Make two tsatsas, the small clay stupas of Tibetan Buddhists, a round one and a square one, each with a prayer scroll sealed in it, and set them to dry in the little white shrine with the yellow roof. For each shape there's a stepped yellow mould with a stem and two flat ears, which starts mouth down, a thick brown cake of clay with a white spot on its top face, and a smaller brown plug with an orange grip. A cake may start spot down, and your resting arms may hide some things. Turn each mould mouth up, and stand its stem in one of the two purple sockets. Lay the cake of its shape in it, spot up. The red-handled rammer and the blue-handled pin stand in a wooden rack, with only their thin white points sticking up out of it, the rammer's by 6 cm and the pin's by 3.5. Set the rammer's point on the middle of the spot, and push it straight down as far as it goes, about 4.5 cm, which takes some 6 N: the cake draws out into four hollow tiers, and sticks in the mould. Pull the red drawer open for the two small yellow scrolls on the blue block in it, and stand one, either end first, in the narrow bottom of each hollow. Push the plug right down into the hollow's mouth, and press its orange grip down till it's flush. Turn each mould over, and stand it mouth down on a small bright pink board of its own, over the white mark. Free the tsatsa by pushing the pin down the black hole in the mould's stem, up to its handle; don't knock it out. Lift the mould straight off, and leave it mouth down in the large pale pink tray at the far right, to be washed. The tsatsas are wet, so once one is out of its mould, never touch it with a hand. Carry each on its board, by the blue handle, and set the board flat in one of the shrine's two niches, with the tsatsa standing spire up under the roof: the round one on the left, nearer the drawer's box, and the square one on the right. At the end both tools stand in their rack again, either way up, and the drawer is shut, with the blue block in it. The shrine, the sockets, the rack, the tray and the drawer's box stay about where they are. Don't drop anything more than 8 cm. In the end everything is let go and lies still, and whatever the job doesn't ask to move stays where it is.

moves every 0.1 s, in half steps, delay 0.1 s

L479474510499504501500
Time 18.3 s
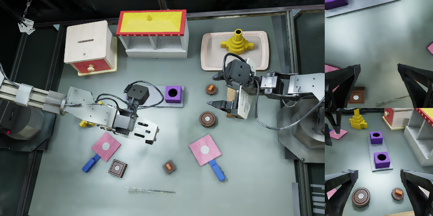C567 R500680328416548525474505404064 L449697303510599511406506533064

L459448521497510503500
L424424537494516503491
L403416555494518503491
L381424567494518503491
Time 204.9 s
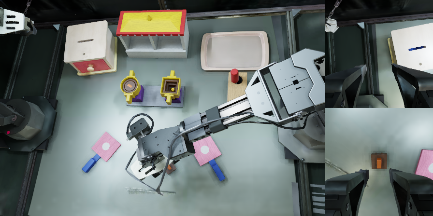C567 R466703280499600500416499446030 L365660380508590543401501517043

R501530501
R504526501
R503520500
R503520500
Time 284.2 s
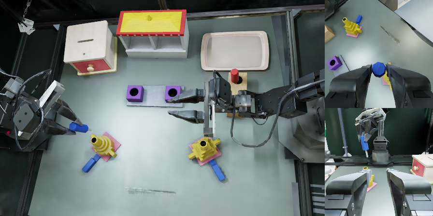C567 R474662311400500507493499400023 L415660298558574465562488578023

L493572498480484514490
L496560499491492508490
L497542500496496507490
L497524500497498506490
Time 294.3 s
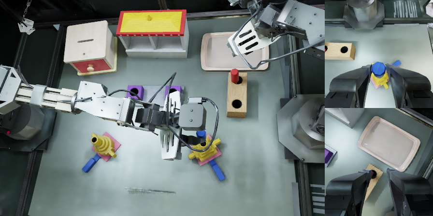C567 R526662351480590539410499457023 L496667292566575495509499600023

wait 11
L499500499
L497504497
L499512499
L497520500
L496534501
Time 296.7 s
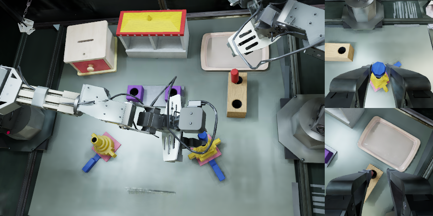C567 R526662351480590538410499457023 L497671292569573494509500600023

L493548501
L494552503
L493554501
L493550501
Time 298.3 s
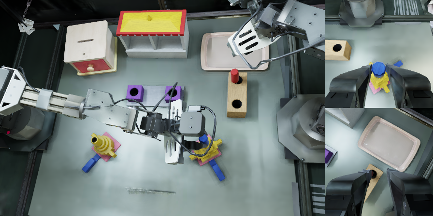C567 R526662351480590539410499457023 L497679291569572494509500600023

L494530503501500507490
L494518503
L494516500
L496512501
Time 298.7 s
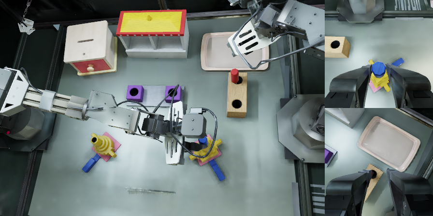C567 R526662351480590539410499457023 L496682292568573494509500600023

L499504501
L499504501
L499504501
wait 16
R521490513500508497500 L504482499499500496490
R539476526500516500500 L509462497499500493490
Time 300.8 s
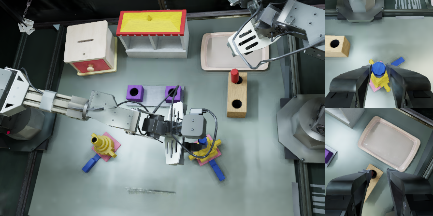C567 R527662351481590538409499458023 L496682292568573494509500600023

R573480547500524500500 L507460499499500493490
R595488558500530500500 L507456499499500493490
R606502564500534500500 L507454499499500493490
R606512564500534500500 L509448497497500491490
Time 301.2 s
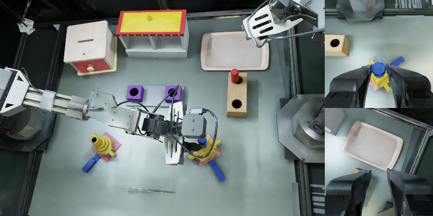C567 R542660361489591541403500475023 L496682292567574494509500600023

R588516551501530501500 L510440499499500490490
R570522538500526500500 L510434496499500490490
R536518518497512500500 L511426497499500490490
R515516505 L511422497499500487490
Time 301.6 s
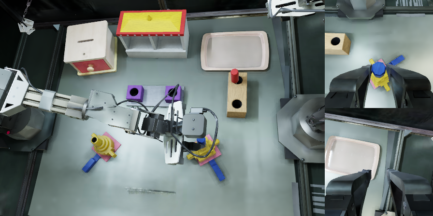C567 R555661369496590544400499492023 L495680292565576495508500600023

R501514496 L509424497499502490490
R500512494 L509424497499502490490
R500510494 L507426496499502490490
R501510496 L510426499499500490490
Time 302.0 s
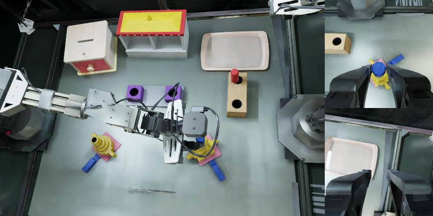C567 R555661369496590543400499491023 L494678292563578495509500600023

R500506497 L533424526499496487490
R500504497 L554424553499492487490
L582446593499486487490
L598464619497482489490
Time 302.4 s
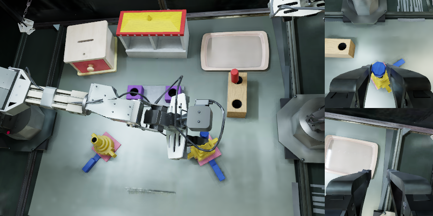C567 R555662369495590543400499491023 L501673297564577497506500600022

L604484633499480490490
L602496635500480489490
L580510603502484490490
L561510572500488489490
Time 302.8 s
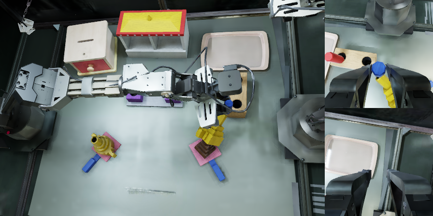C567 R555662369495590543400499491023 L517681319563577504494500600023

L536486535500494489490
L520466512500498489490
L510464504502500490490
L507462504502500490490
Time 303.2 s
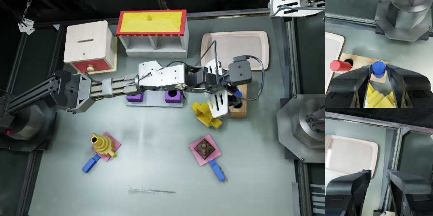C567 R555662369495590543400499491023 L521684323564577506491500600022

L507460504502500490490
L504458501500500492490
L504456501500500492490
L504460504500500492490
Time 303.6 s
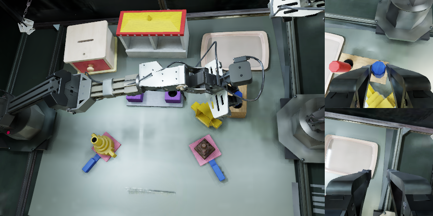C567 R555662369495590543400499491023 L521685323564576506491500600022

L504462501500500492490
L503472503
L500494503
L499506504
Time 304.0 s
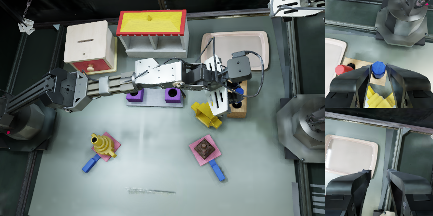C567 R555662369495590543400499491023 L522679323568573506492500600022

L500506503
hold
hold
hold
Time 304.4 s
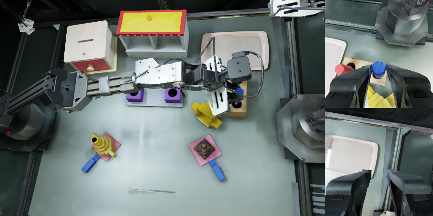C567 R555662369495590543400499491023 L522680323567574506492500600022

hold
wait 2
L500502500501498499490
L500504500503498494490
L499512499
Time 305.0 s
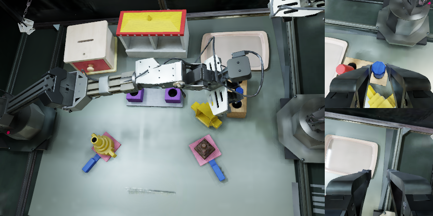C567 R555662369495590543400499491023 L522681324568573507491499600022

L496516493
L496530493
L497536491
L499526490
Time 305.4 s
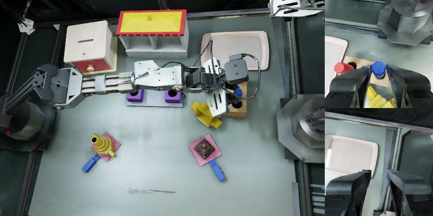C567 R555662369495590543400499491023 L522686324569572508491498600022

L499520490
L499522490
L499518490
L499516490
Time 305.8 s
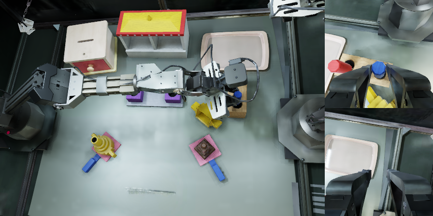C567 R555662369495590543400499491023 L522689325569572508490498600022

L497518491
L497514489
L497514491
L499514490
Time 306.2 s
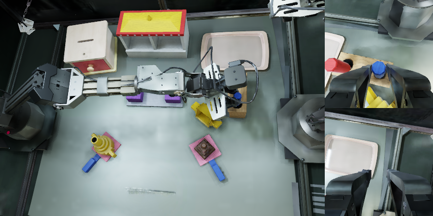C567 R555662369495590543400499491023 L522691325569572508491499600022

L499516490
L499520490
L499518490
L499520490
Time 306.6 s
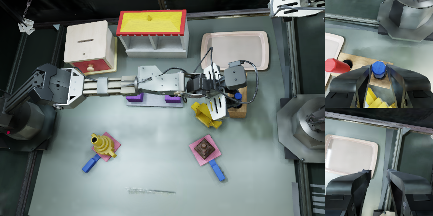C567 R555662369495590543400499491023 L522691325570571508491499600022

L496518490
L496518490
L496520490
L497516489
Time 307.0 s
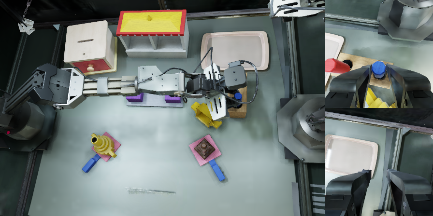C567 R555662369495590543400499491023 L522692325570571508490499600022

L497512491
L497512494
L500512494
L500506497
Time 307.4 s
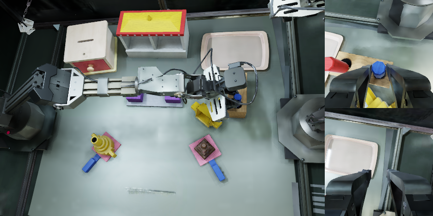C567 R555662369495590543400499491023 L522693324570571508491499600022

L500506500
L500506500
L499506499
L499506499
L499506499
L499506499
L499506499
L499506499
hold
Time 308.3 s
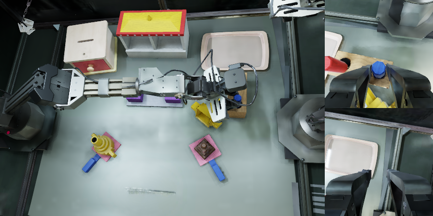C567 R555662369495590543400499491023 L522694324569572508491498600022

hold
hold
L500496497
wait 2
L499504499
L501508499
L501510499
L501510499
L501508501500500500523
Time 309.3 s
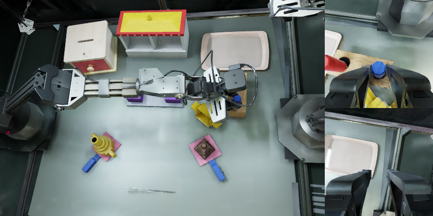C567 R555662369495590543400499491023 L522695324569572507491499600022

L501504499500500500523
L500502503501500499516
L501496507
L503496509
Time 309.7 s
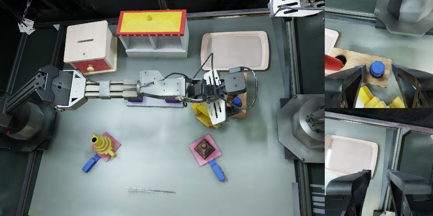C567 R555662369495590543400499491023 L521697323568573507491499600044

L504490507
L503490509
L507468507500500494500
L510446504500500492500
